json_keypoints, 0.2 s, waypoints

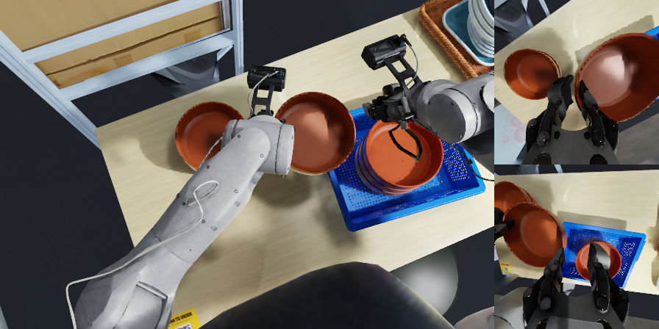R 416 -356 268, 47 12 -88, 7 -99 -10, 43. L 465 -164 213, 37 -31 -88, -50 -86 9, 9. Camera 202 1 1062, 24 -10 -97, -37 -93 0
{"right": {"points": [359.9, -369.5, 372.9, 414.1, -324.4, 270.9, 418.3, -386.7, 264.8]}, "left": {"points": [421.2, -127.0, 318.3, 458.0, -176.3, 214.2, 472.4, -151.3, 211.5]}}

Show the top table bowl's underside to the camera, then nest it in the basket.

{"right": {"points": [358.6, -356.3, 366.9, 414.2, -311.6, 265.6, 418.3, -373.1, 259.6]}, "left": {"points": [421.7, -126.7, 319.0, 460.6, -172.5, 214.6, 470.5, -155.2, 212.7]}}
